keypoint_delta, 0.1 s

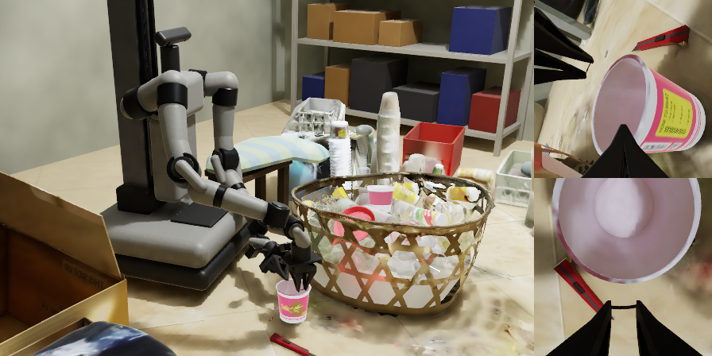R 98 862 1460, 2 100 -5, 93 0 38, 20. L 56 889 1561, 34 29 -89, -55 83 6, 0. Camera 996, 0 34 94, 100 0 0

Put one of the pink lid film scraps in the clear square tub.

R500497498504501502496501498 L500500500
